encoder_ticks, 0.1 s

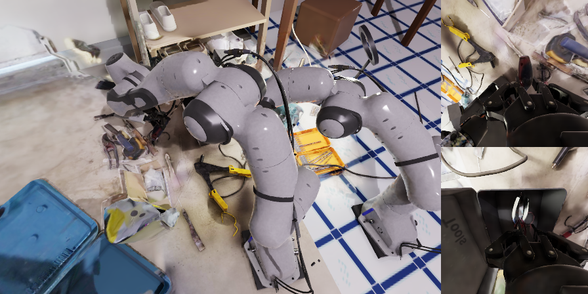R joints 44 58 3 -59 -12 125 44, 584 340 98, 19 2 -98, -12 99 0, 30. L joints 37 27 -2 -99 -9 114 76, 520 555 165, -6 -24 -97, 61 76 -23, 40. Camera -261 474 1056, 57 -13 -81, -23 -97 0
2553,2707,2083,1378,1911,3469,2549,30,2474,2353,2021,926,1947,3347,2915,40

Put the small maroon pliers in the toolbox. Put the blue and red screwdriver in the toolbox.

2544,2597,2093,1254,1917,3472,2538,30,2452,2306,2017,855,1912,3373,2806,0
